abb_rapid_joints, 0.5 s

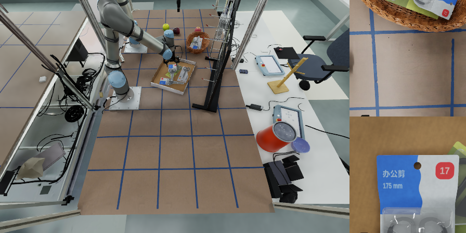R joints 118 -71 117 -138 -95 -59, 403 -30 47, 7 -5 -100, 100 -3 7, 88. L joints -74 -84 -94 -92 90 16, 469 371 354, 0 0 -100, 0 -100 0, 87. Camera 433 -1113 997, -1 48 -87, 100 -1 -1
T_ROB_R: MoveAbsJ [118.4,-71.4,117.3,-137.7,-94.7,-59.3], vmax, fine, tool0;
T_ROB_R: g_MoveTo 87.8;
T_ROB_L: MoveAbsJ [-73.7,-83.9,-94.4,-91.7,90.0,15.9], vmax, fine, tool0;
T_ROB_L: g_MoveTo 87.5;

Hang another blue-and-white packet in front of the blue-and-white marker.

T_ROB_R: MoveAbsJ [118.1,-70.9,118.2,-139.8,-94.5,-59.6], vmax, fine, tool0;
